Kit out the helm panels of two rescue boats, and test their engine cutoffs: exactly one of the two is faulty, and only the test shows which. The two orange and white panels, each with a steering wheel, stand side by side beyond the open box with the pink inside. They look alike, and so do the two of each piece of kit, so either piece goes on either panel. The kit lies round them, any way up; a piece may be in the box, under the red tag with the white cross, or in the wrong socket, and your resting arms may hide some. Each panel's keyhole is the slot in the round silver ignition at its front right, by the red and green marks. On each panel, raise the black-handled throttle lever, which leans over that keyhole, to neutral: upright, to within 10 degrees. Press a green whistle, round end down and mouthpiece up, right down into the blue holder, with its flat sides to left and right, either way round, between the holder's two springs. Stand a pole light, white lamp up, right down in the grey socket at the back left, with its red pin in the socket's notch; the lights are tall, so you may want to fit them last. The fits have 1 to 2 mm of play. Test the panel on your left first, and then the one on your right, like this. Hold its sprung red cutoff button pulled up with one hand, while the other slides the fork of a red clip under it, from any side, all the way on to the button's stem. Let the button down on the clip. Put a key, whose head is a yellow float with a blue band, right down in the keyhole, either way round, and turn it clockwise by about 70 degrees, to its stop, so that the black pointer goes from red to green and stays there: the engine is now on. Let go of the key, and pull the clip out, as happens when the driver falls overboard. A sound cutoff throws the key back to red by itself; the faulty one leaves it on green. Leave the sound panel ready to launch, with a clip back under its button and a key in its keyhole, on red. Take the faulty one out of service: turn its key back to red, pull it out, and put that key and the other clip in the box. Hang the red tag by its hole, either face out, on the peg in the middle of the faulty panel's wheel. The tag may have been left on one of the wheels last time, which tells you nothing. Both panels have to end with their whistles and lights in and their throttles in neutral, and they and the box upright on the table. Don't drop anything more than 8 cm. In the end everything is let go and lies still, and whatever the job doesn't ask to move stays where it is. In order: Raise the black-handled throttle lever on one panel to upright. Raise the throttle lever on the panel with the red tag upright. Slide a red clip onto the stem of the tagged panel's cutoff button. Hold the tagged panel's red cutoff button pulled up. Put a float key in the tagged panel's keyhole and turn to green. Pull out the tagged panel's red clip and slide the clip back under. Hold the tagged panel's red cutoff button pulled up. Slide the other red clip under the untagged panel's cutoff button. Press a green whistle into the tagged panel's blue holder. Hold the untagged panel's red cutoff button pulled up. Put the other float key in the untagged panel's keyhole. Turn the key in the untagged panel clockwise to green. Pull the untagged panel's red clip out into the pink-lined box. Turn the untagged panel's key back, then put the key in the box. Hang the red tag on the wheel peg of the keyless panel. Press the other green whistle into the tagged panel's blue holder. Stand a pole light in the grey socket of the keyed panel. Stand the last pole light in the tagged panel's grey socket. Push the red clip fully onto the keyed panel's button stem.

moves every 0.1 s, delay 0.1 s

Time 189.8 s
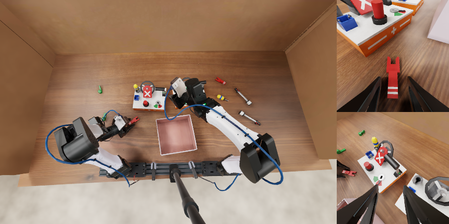C572 R506681336441562552568503573043 L451722308568550554563499422044

R454513494506474506500 L499501501500500500460
R456513494506474507500 L499500501501500501480
R457513495507474507500 L499500501501500501487
R462513495506476507500 L499490502501501501487
R466512495506478506500 L500480502500501500487
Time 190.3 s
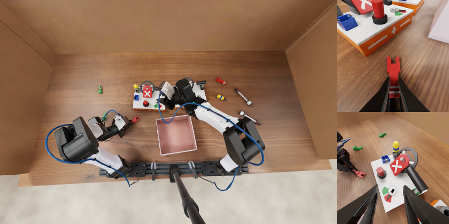C572 R490689335423553536544502590043 L451723308568550554563498422014

R473509496505482505500 L498468512502506501490
R477505498505485505500 L495460522504509503490
R480503499504487504500 L494460526507512504490
R480506499504487505500 L496467530508515505490
R479508499504486505500 L497475532508517505490
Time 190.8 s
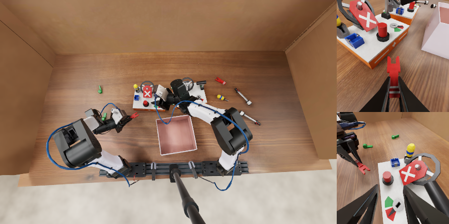C572 R482695334416548524527500596043 L451711313574550545555492417014

R480510498504487504500 L498484531507516504490
R485506498503490503500 L498493518506511503490
R487502499503491503500 L501499514505510503490
R489500501503492503500 L503503512504509502490
R489501501503493503500 L505504514503509502490
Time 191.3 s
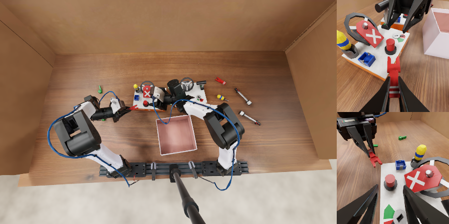C572 R478699334412545516517498599043 L451706323580549534541497409014

R491502500502494503500 L504504511502507502490
R491502500502494503500 L503502509502506502490
R492500500501495502500 L501501505502504502490
R491501501502495502500 L500500502502503501490
R490502501502494503500 L499500501
